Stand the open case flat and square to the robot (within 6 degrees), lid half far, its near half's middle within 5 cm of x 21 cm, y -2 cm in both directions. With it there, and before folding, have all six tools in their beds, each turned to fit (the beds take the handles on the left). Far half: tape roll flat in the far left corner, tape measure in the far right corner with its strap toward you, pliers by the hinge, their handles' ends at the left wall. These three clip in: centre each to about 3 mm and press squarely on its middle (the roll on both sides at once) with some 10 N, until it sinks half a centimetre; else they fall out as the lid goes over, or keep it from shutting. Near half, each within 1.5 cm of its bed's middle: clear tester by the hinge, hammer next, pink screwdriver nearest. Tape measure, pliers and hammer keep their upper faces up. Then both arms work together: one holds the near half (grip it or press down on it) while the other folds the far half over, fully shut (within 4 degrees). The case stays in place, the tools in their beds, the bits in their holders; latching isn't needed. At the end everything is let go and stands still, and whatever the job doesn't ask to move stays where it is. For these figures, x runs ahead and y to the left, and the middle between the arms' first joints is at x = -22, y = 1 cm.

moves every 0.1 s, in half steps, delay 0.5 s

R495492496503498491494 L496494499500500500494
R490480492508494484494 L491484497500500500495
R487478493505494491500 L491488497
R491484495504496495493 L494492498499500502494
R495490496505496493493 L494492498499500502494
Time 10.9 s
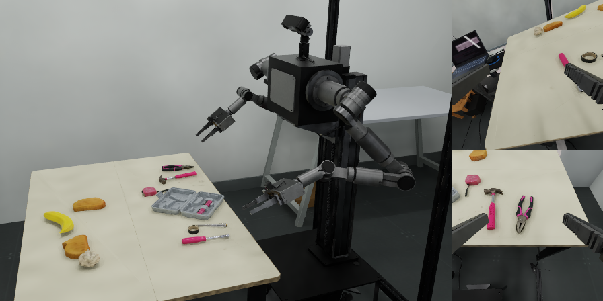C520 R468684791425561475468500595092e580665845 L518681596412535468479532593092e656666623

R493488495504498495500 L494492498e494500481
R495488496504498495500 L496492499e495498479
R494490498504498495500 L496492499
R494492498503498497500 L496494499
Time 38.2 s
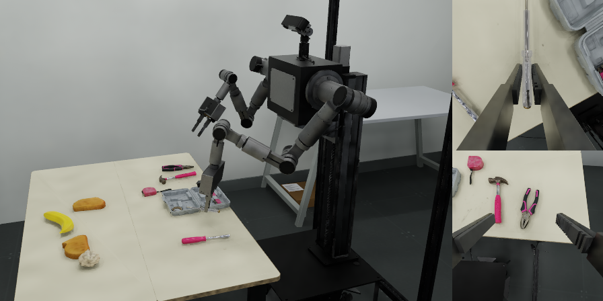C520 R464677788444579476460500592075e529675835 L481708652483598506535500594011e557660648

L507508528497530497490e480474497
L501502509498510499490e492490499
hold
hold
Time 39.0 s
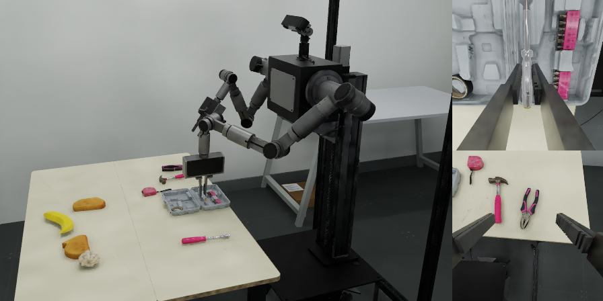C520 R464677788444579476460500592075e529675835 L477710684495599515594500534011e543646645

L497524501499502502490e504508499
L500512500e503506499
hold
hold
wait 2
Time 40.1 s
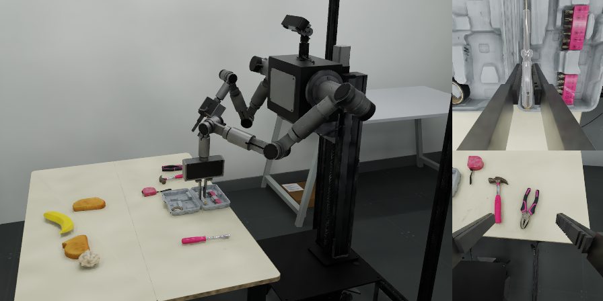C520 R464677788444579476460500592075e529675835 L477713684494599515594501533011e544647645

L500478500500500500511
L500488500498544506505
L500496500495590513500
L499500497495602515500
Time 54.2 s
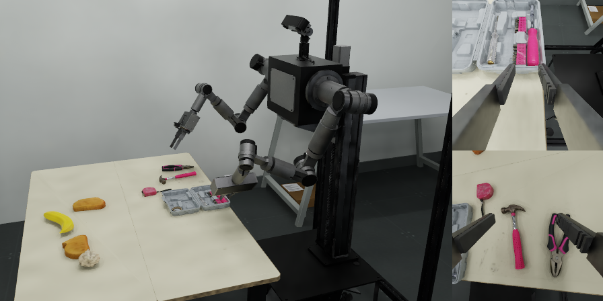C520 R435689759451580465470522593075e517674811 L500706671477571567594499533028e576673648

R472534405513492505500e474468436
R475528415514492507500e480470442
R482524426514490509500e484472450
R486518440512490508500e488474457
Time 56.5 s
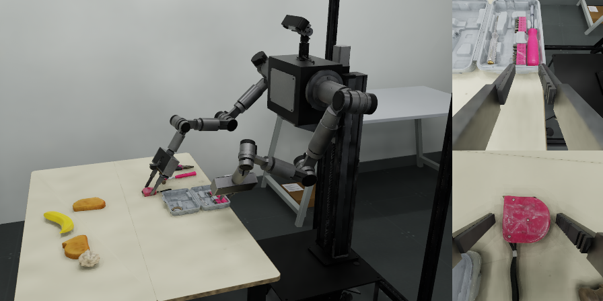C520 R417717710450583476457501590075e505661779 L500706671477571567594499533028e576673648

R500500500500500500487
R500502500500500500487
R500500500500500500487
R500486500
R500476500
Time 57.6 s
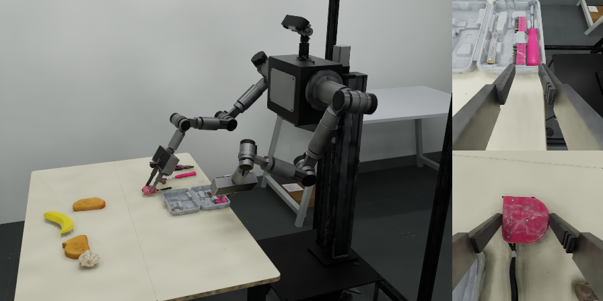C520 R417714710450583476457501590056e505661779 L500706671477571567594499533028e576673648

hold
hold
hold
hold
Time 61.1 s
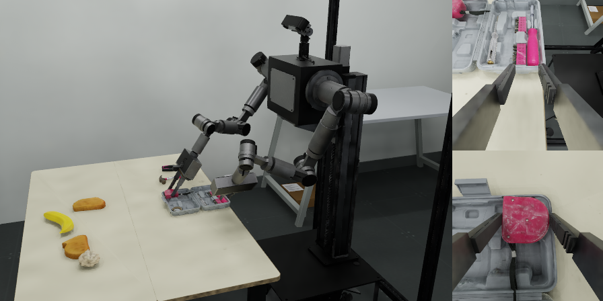C520 R442713698447583482469501595056e520665769 L500706671477571567594499533028e576673648

R500494500
hold
hold
hold
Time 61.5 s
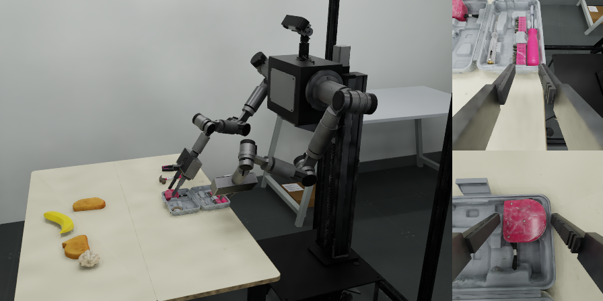C520 R443712698447583482469501595063e520665770 L500706671477571567594499533028e576673648

R501500498502500494485
R501500498503500491485
R499500497503500491478
R498500499503500491484
R498500499503500491478
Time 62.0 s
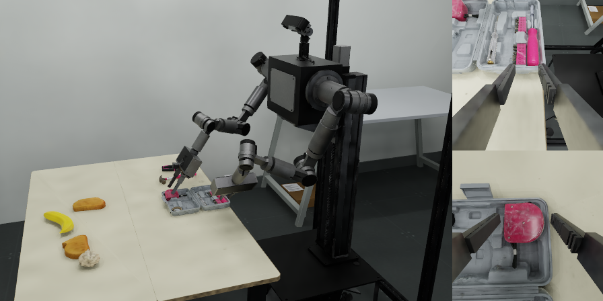C520 R442710698447583482469500595063e519664769 L500706671477571567594499533028e577673648

R499500497504500489483
R501508498502500494491
R500514500
R499514502
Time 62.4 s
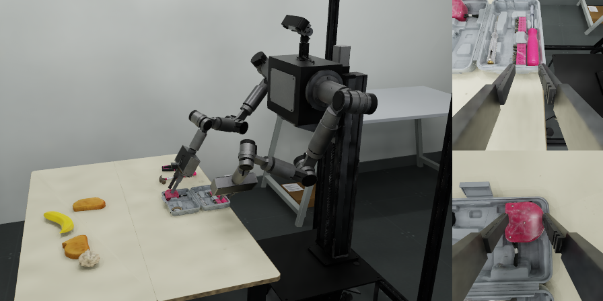C520 R443711698452586484469500595039e517661767 L500706671477571567594499533028e577673648

R500510500
R500510500
R500510500
R502508501
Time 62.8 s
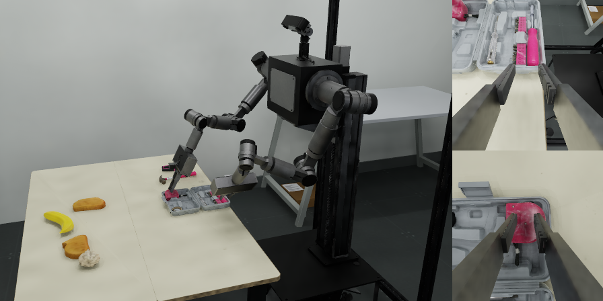C520 R442711697457589485469500595020e514658765 L500706671477571567594499533028e577673648

R501508503
R499506502
R500492500
R502480501
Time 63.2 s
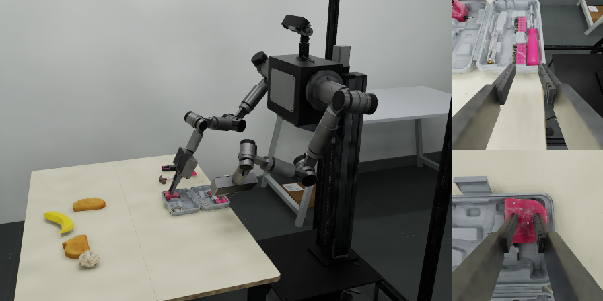C520 R442713697457589485469501595020e515659765 L500706671477571567594499533028e577673648

R502482501501500498513
R500488500500500500513
R499490502500500500524
R499492502500500500518
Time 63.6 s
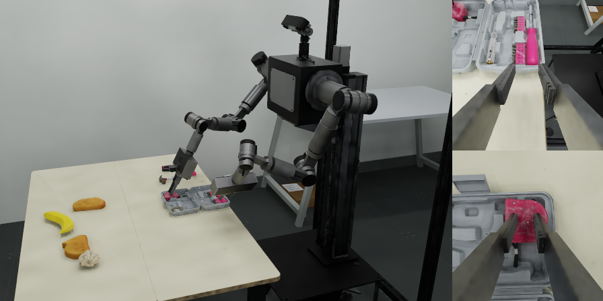C520 R442714697456589485469501595020e515659765 L500706671477571567594499533028e577673648

R500492500500500500526
R501492498500500500517
R500496500500500500509
hold
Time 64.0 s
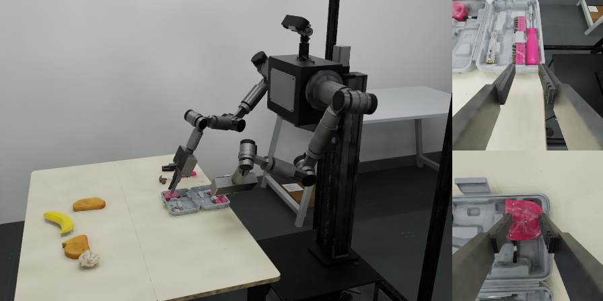C520 R442711698457589486469500595037e514658765 L500706671477571567594499533028e577673648

hold
hold
R502500501e502502501
R506498502494498498500e511510504
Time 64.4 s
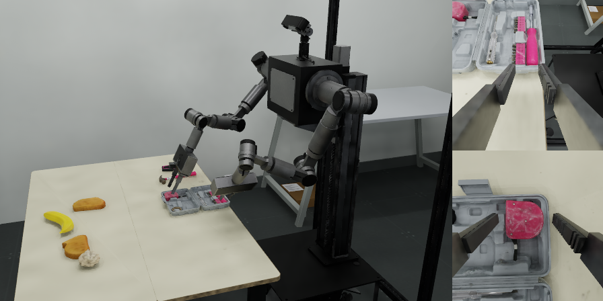C520 R443710698457589486469500595067e514658765 L500706671477571567594499533028e577673648

R509494505489496496500e524520511
R511494517485496495500e533528516
R507492534484498496500e543534522
R498494559484502498500e553538525
R492498588485504501500e559538530
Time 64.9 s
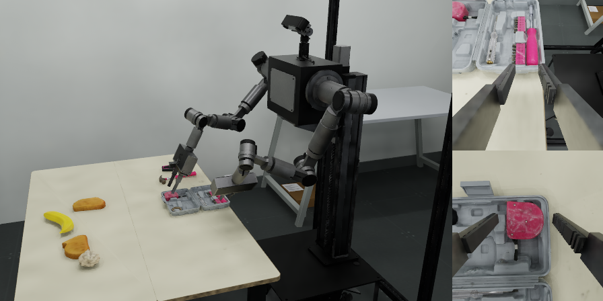C520 R443709698457589485468501595067e515659765 L500706671477571567594499533028e577673648

R487504621488508504500e566538534
R487508650494514506500e568534535
R491512673501516509500e568530535
R502516685507518509500e568524535
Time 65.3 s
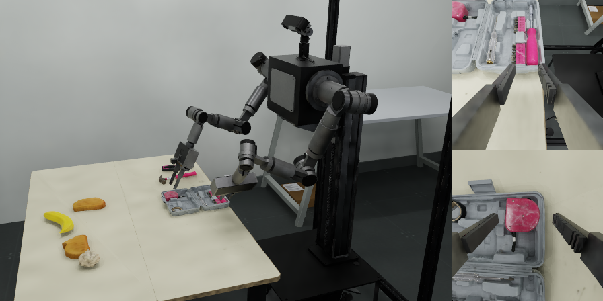C520 R444707702460588474466512593067e522664768 L500706671477571567594499533028e577673648

R514516688514518507500e563518533
R521512678517516506500e555514530
R524506653517514506500e546510525
R523502619513510505500e536506519
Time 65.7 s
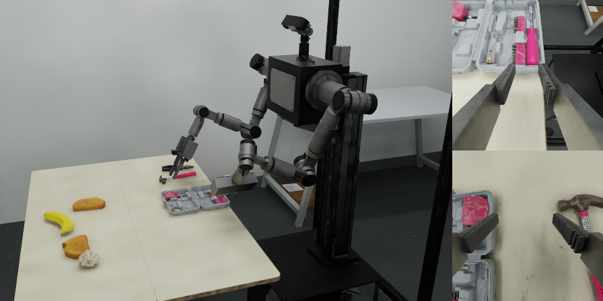C520 R441707729454584471471517594067e535671775 L500706671477571567594499533028e577673648

R517500570508506501500e521502512
R508502526e507502505
R501502503
hold
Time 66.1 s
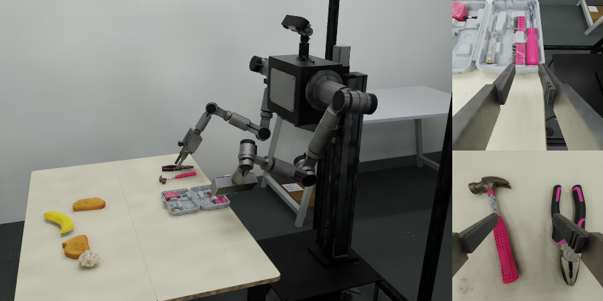C520 R443709767446583485482506598067e547675781 L500706671477571567594499533028e577673648

hold
hold
R499516502e511502506
R499550502e525504513
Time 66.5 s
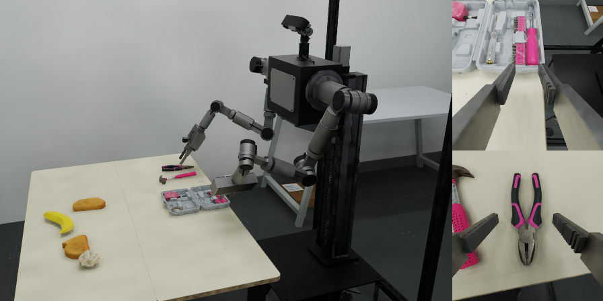C520 R446710780445583491486501599067e551676784 L500706671477571567594499533028e577673648

R501558503e527502514
R504532501e516502508
R500506500
hold
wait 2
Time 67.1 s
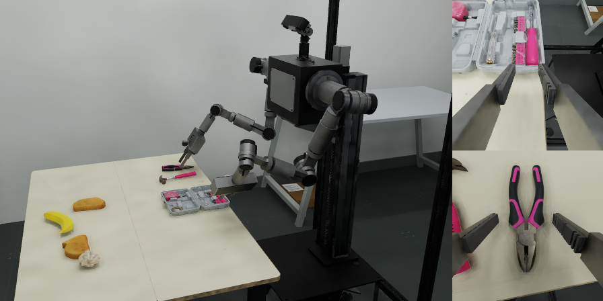C520 R445717780445583491485501599067e553676785 L500706671477571567594499533028e577673648

R502500501500500500468
R500500500500500500468
R500500500500500500477
R500500500500500500487
R500500500500500500487
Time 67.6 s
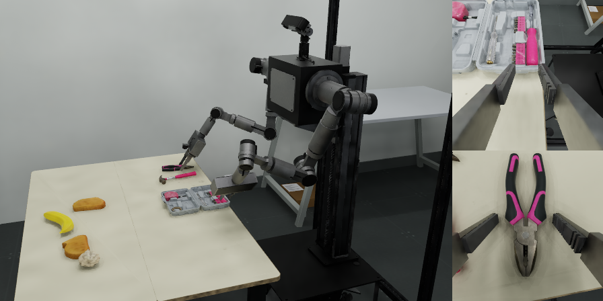C520 R445718780445583491485501599067e554676786 L500706671477571567594499533028e577673648

R500500500500498500487
R500488500
R500476500
R500474500
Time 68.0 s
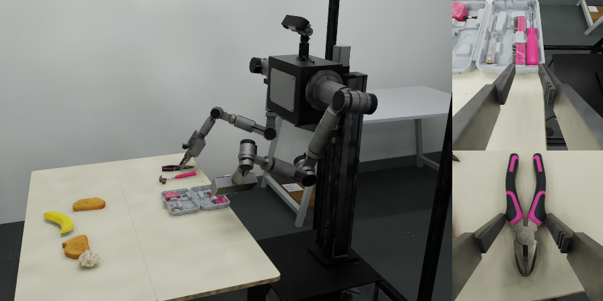C520 R445718780445583491485501599049e554676786 L500706671477571567594499533028e577673648

R498474499
R498472499
R498470499
R500472500
R498472499
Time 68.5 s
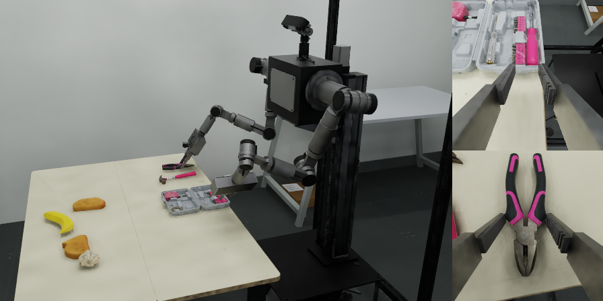C520 R446716780446584491485501599049e553676786 L500706671477571567594499533028e577673648

R498472499
R498482499
R500494500
hold
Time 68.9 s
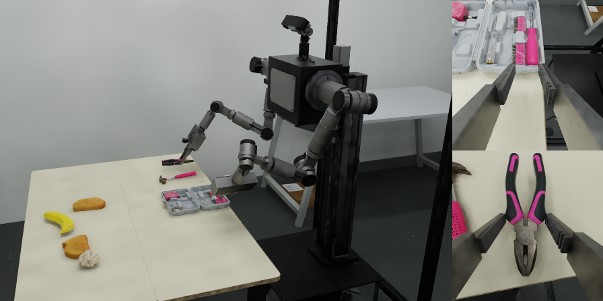C520 R446710781446584491485501599049e550676785 L500706671477571567594499533028e577673648

hold
hold
R496500492e501500498
R492504469500490500490e491498495
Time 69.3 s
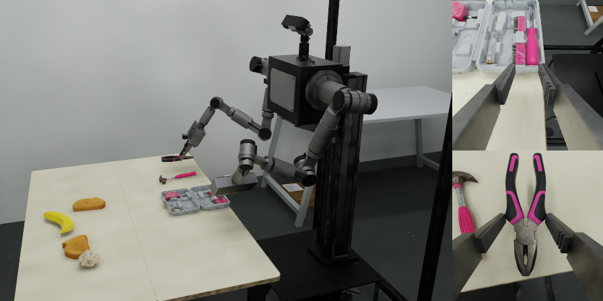C520 R446706781446583491485501599049e548676784 L500706671477571567594499533028e577673648

R486508440499476497490e479496493
R480510412497466497490e465494490
R479510386497458497490e456492486
R481508368497450497490e447488483
R486504355497442497490e439484480
R493498347496436499490e433478478
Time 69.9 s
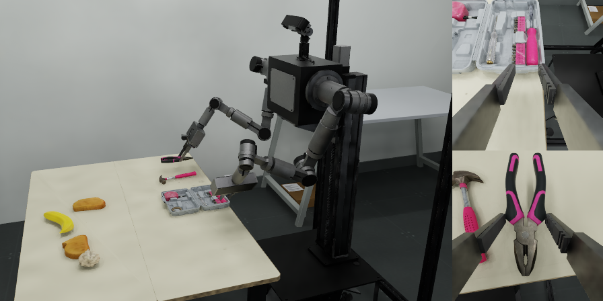C520 R444707774447584487477501597049e545675783 L500706671477571567594499533028e577673648

R501492348497434501490e432474478
R513488352499432502490e432470478
R522484361499432502490e430464477
R528480374499432504490e432460478
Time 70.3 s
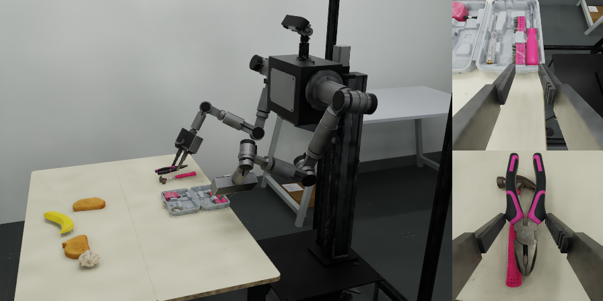C520 R441709750456585469448504585049e537673780 L500706671477571567594499533028e577673648

R535482391499434504490e435458479
R537480407499440502490e439456480
R538480424499444502490e445454482
R537484443499450502490e452456485
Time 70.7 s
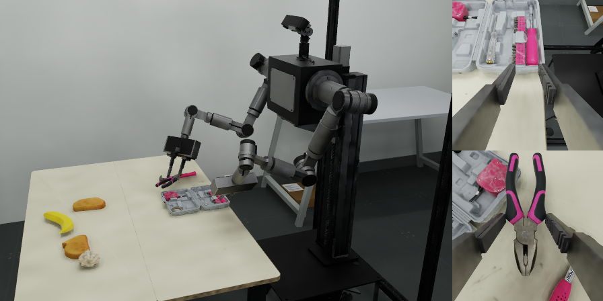C520 R443707718477584451413505549049e523668775 L500706671477571567594499533028e577673648

R533484456499456502490e460460488
R527486467499464502490e465464490
R521486478497472501490e473470492
R515490486500480500490e480478495
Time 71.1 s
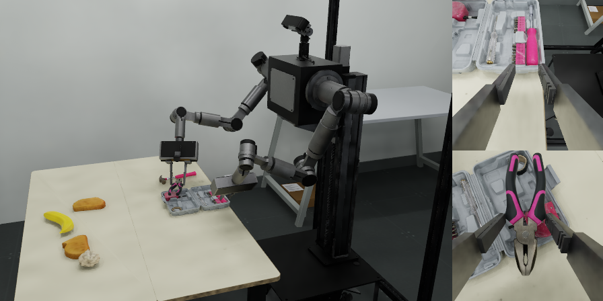C520 R452703695503583444400502498049e509658770 L500706671477571567594499533028e577673648

R508496494500490500490e489486496
R503496497e496496499
hold
hold
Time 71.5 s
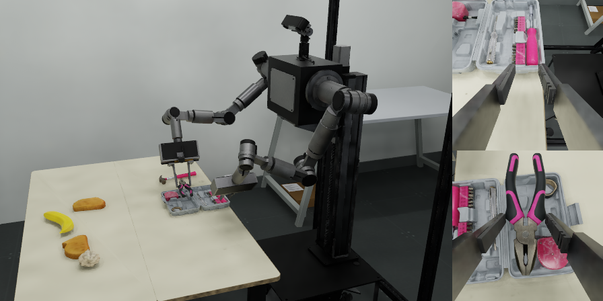C520 R459701687517583446404501471049e502651768 L500706671477571567594499533028e577673648

hold
hold
R498526499e499502504
R496574501e503512510
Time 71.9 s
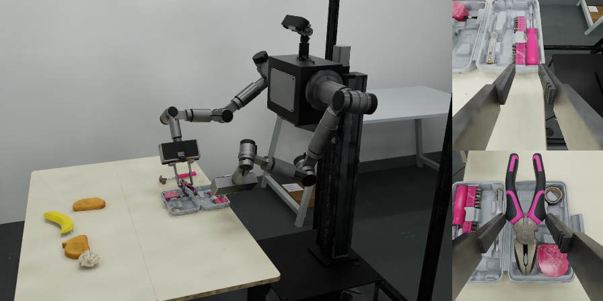C520 R460700686519583447406501466049e500649768 L500706671477571567594499533028e577673648

R497584503e505514510
R501544504e504508506
R499508502
hold
hold
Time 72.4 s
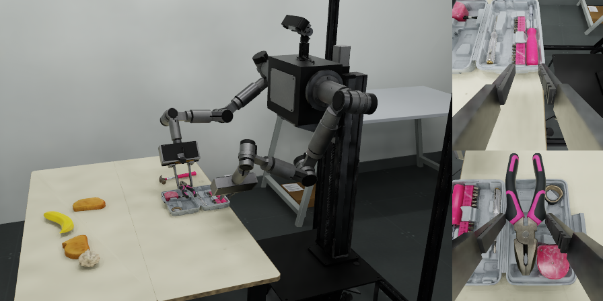C520 R459707686519583447406500466049e500649768 L500706671477571567594499533028e577673648

hold
R501500498499500502507
hold
R500500500500500500514
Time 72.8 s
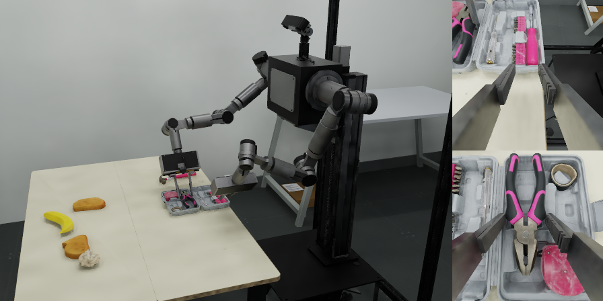C520 R460713687519583448406501466049e501651769 L500706671477571567594499533028e577673648

R500500500500500500508
R500492500
R500484500
R500490500
hold
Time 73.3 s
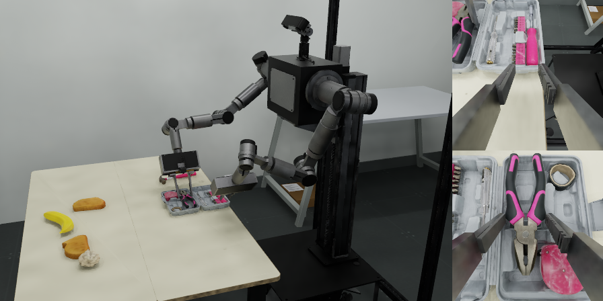C520 R459713687519583447406500467055e501651769 L500706671477571567594499533028e577673648

hold
hold
hold
R502500488500500500480
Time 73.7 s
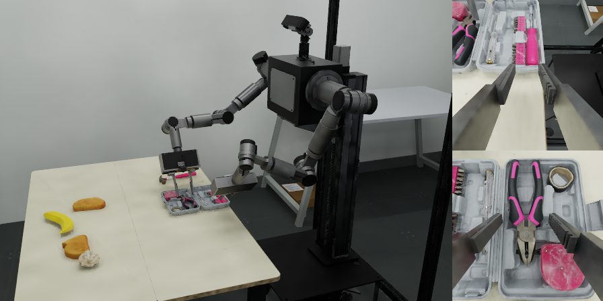C520 R459711687519583447406500467057e501651769 L500706671477571567594499533028e577673648

R506500477500500500480
R509498476500500500471
R508500477498500499479
R505500485498500499488
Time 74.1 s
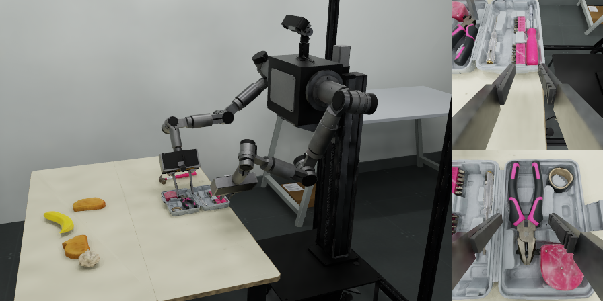C520 R459711687519583447406500467057e501651769 L500706671477571567594499533028e577673648

R500506494
R498514499
R497510501
R498508499
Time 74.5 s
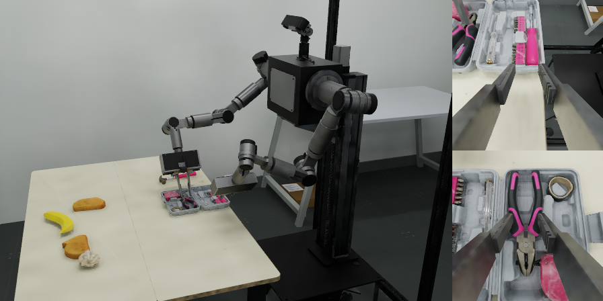C520 R461711682519583447406500467023e501649767 L500706671477571567594499533028e577673648

R500508500
R500508500
R498506499
R497506501
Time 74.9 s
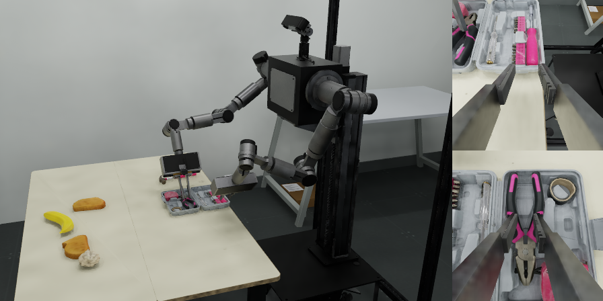C520 R461712681519582447406500467020e501649767 L500706671477571567594499533028e577673648

R499506502
R500490500
R500476500
R500478500
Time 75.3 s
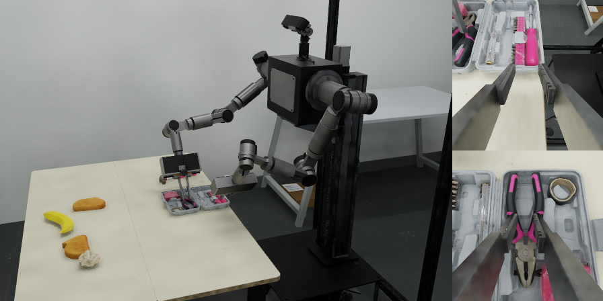C520 R461713681519582446406500467020e500648767 L500706671477571567594499533028e577673648

R500480500500498500510
R500476500500498500510
R498484499500500500505
R500496500
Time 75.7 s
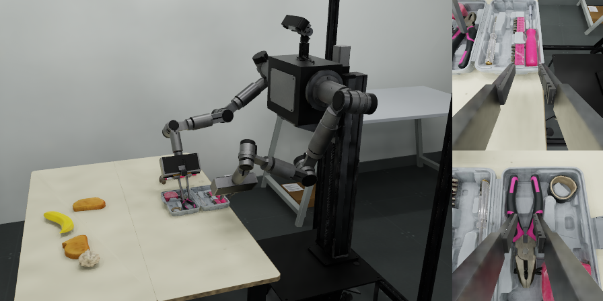C520 R460712682519582446406500467019e500648767 L500706671477571567594499533028e577673648

hold
hold
hold
hold
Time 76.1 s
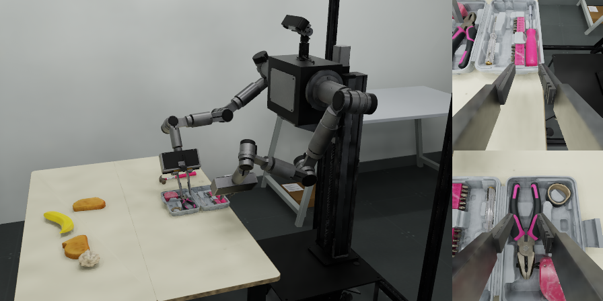C520 R460708682520582446406500466029e500648766 L500706671477571567594499533028e577673648

R497500503503502499500e500500500
R488500515507510498500e501500498
R476502532514520497500e503502499
R466504547519530494500e500500500
R458506564524540492500e500500500
R451506578529548491500e500498500
R446506591529556491500e500498500
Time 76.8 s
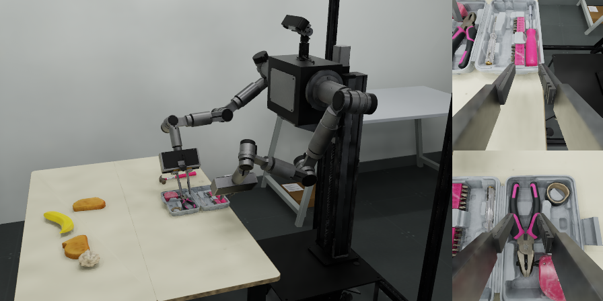C520 R459708683518584448405502469029e500647766 L500706671477571567594499533028e577673648

R446504604531564492500e502500501
R451502614531568490500e500498500
R458500619531570492500e500498500
R465498617528570493500e502500501
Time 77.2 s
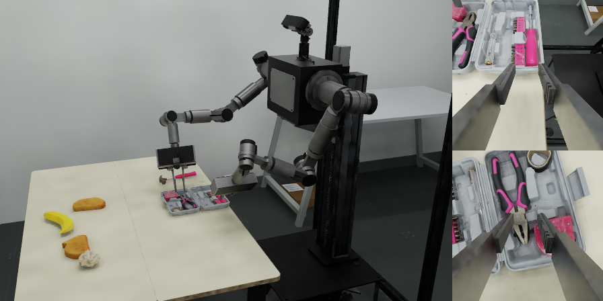C520 R452709694511590458401510494029e500647766 L500706671477571567594499533028e577673648

R475498612525566494500e500500500
R484498603523560495500e500500500
R492496587518550496500e500500500
R499496563514538497500e500498500
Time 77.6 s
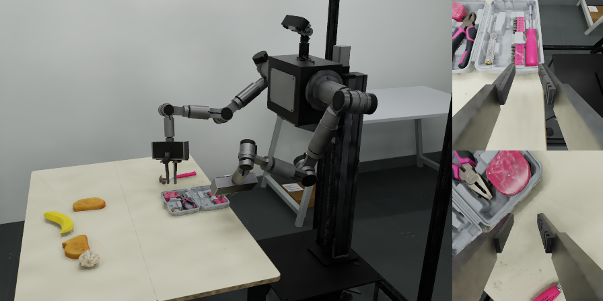C520 R440709720501598479414511550029e500647766 L500706671477571567594499533028e577673648

R500498536507522498500e500500500
R502500513503508499500e500500500
hold
hold
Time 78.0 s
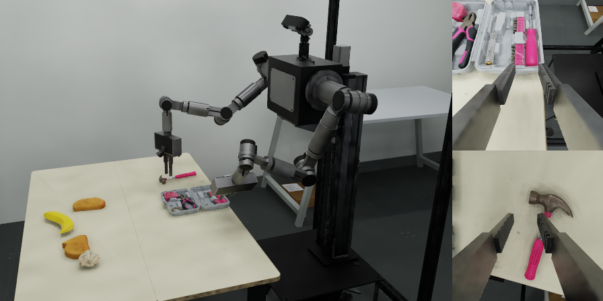C520 R436709739499600495442504581029e500647766 L500706671477571567594499533028e577673648

hold
hold
R497522501e502506505
R497562503e506516513
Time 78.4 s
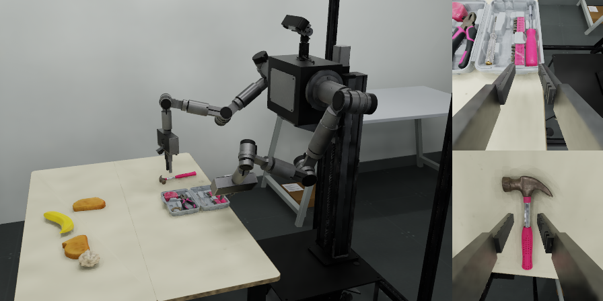C520 R436709746500600500454500589029e500647767 L500706671477571567594499533028e577673648

R501570503e508518513
R501536503e506510506
R500508500
hold
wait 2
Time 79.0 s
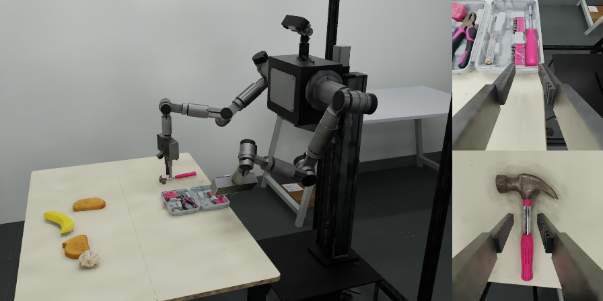C520 R436718746500600500454500589029e501648767 L500706671477571567594499533028e577673648

R500500500500500500470
R499500502500500500470
R500500500500500500480
R500500500500500500491
R500500500500500500491
